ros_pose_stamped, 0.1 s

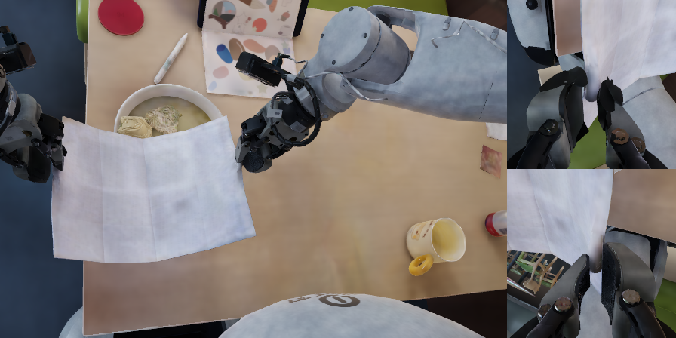R 340 -15 225, -29 41 -87, -10 -91 -40, 8. L 329 252 232, -25 -44 -86, 16 -90 41, 8. Camera 158 205 836, 24 -35 -90, -9 -94 34
right_pose: {position: {x: 0.3399, y: -0.0149, z: 0.2253}, orientation: {x: -0.966, y: 0.019, z: 0.153, w: 0.209}}
right_gripper: {position: 0.0081}
left_pose: {position: {x: 0.3291, y: 0.2516, z: 0.2323}, orientation: {x: 0.964, y: 0.053, z: -0.144, w: 0.218}}
left_gripper: {position: 0.0076}

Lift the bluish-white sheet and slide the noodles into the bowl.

right_pose: {position: {x: 0.3235, y: -0.0301, z: 0.2456}, orientation: {x: -0.970, y: 0.006, z: 0.120, w: 0.210}}
right_gripper: {position: 0.0000}
left_pose: {position: {x: 0.3103, y: 0.2348, z: 0.2491}, orientation: {x: 0.967, y: 0.049, z: -0.108, w: 0.225}}
left_gripper: {position: 0.0000}
